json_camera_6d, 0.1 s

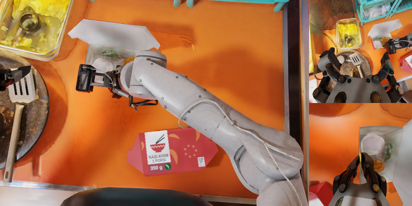R -125 -56 1016, -47 3 88, 13 -99 10, 4. L -336 -103 790, 28 -60 75, 93 35 -7, 121. Camera 1021, 0 -24 -97
{"right": {"position": [-0.125, -0.056, 1.016], "rotation": [-0.875, -0.161, -0.456, 0.130, -0.986, 0.100], "gripper": 0.004}, "left": {"position": [-0.336, -0.103, 0.790], "rotation": [0.218, -0.719, -0.660, 0.934, 0.351, -0.073], "gripper": 0.121}}

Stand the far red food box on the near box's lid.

{"right": {"position": [-0.124, -0.054, 1.010], "rotation": [-0.876, -0.160, -0.455, 0.128, -0.987, 0.101], "gripper": 0.001}, "left": {"position": [-0.336, -0.103, 0.790], "rotation": [0.218, -0.719, -0.660, 0.934, 0.351, -0.073], "gripper": 0.121}}
